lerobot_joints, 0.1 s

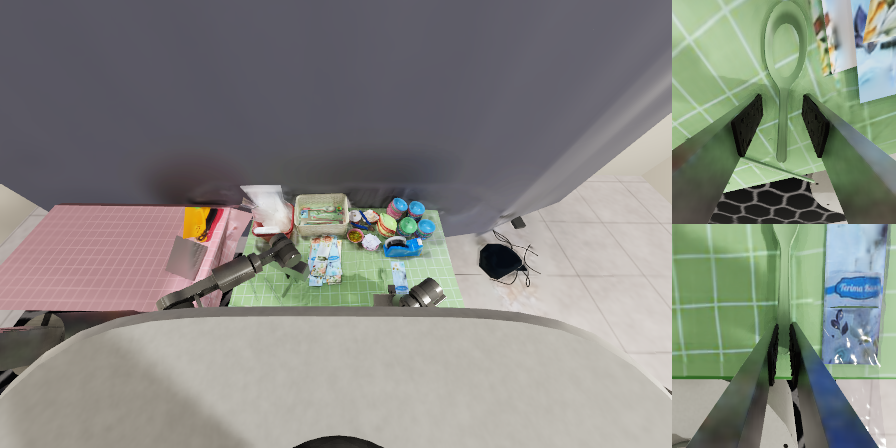R joints 105 -82 -125 -80 4 71 35, 345 -213 21, 33 -1 -94, -2 -100 0, 9. L joints -106 -95 145 -64 -11 78 -27, 433 184 20, -1 0 -100, -42 -91 0, 37. Torso joints 87. Base. Camera 64 2 973, 57 0 -82, 0 -100 1
{"right_j1.pos": 104.9, "right_j2.pos": -81.6, "right_j3.pos": -125.2, "right_j4.pos": -79.7, "right_j5.pos": 4.3, "right_j6.pos": 71.5, "right_j7.pos": 35.4, "right_grip.pos": 9, "left_j1.pos": -106.0, "left_j2.pos": -95.0, "left_j3.pos": 144.6, "left_j4.pos": -63.9, "left_j5.pos": -10.6, "left_j6.pos": 77.8, "left_j7.pos": -27.1, "left_grip.pos": 40, "t1.pos": 87.2, "forward.pos": 0.0, "left.pos": 0.0, "turn_left.pos": 0.0}

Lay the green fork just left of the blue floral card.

{"right_j1.pos": 104.9, "right_j2.pos": -81.6, "right_j3.pos": -125.3, "right_j4.pos": -79.4, "right_j5.pos": 4.3, "right_j6.pos": 71.2, "right_j7.pos": 35.4, "right_grip.pos": 0, "left_j1.pos": -106.0, "left_j2.pos": -95.1, "left_j3.pos": 144.6, "left_j4.pos": -63.4, "left_j5.pos": -10.5, "left_j6.pos": 77.4, "left_j7.pos": -27.0, "left_grip.pos": 38, "t1.pos": 87.2, "forward.pos": 0.0, "left.pos": 0.0, "turn_left.pos": 0.0}
